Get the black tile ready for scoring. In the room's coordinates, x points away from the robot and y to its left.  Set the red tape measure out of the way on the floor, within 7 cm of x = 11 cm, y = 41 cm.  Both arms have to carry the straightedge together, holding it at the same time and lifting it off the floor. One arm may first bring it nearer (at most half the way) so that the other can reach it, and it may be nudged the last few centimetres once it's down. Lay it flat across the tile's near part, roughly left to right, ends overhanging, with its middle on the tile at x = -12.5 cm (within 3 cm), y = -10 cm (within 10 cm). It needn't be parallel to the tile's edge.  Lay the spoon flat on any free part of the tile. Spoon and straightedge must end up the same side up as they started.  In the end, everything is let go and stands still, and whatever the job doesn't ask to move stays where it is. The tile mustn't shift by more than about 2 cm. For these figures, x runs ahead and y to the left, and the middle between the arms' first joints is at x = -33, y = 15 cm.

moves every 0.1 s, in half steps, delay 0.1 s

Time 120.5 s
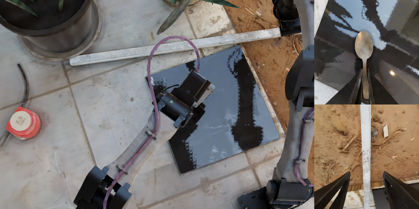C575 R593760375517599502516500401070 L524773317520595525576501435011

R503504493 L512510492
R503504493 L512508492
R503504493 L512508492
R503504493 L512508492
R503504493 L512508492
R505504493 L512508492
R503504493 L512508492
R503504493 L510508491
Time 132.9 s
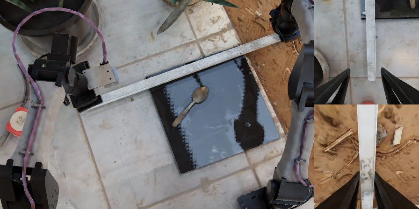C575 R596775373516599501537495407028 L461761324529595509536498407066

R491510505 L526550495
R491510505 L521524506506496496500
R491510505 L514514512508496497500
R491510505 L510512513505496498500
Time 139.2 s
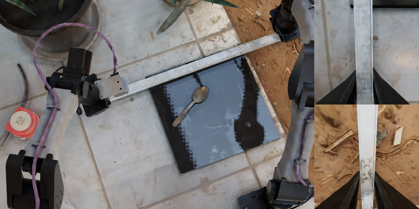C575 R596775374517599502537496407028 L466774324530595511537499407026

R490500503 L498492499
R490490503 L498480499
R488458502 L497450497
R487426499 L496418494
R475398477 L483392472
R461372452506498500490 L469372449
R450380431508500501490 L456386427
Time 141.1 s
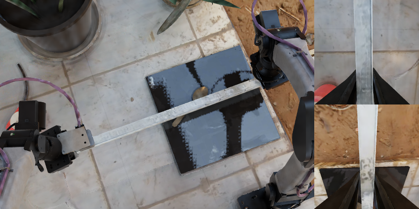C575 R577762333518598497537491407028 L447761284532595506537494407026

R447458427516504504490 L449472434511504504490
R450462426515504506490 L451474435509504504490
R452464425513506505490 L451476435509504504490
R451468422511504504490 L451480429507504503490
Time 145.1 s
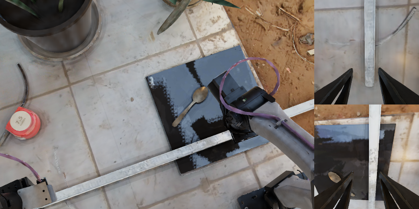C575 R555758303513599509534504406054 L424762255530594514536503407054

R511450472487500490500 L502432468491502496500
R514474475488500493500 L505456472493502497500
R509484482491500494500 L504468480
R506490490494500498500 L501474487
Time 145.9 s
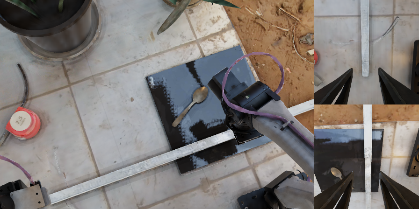C575 R557751301516599504534499406054 L425755252533594510536497407054

R501492498 L496474499
R501490498 L496474499
R501492498 L496474499
R501490498 L496474499
R501490498 L496478499
R501492498 L497488497
R501492498 L500496496
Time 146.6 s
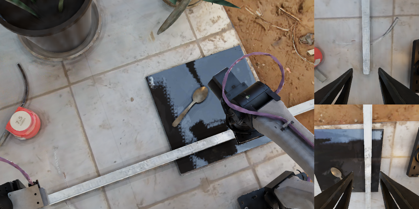C575 R557751300516599504534499406054 L424752252531594511536500407054

R501492498
R501492498
R501492498
R500492500
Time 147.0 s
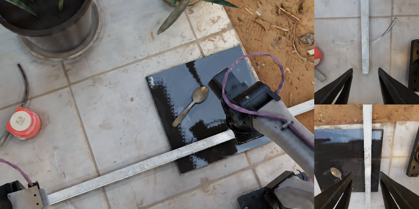C575 R557751300516599504534498406054 L424752251531594511535499407054

R500492500
R500496500
hold
hold
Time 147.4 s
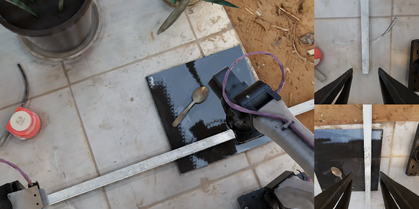C575 R556750300516599504534498406054 L424752251531594511535499407054

hold
hold
hold
hold
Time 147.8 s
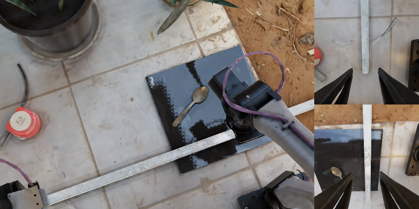C575 R556750300516599504534498406054 L424752251531594511535499407054

hold
hold
hold
hold
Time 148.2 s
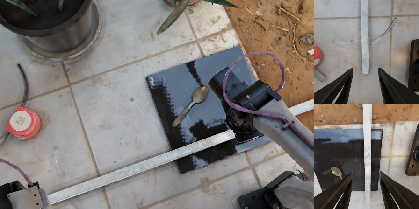C575 R556750300516599504534498406054 L424752251531594511535499407054

hold
hold
hold
hold
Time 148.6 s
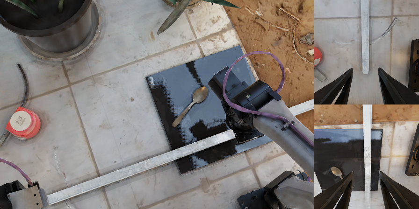C575 R556750300516599504534498406054 L424752251531594511535499407054

done
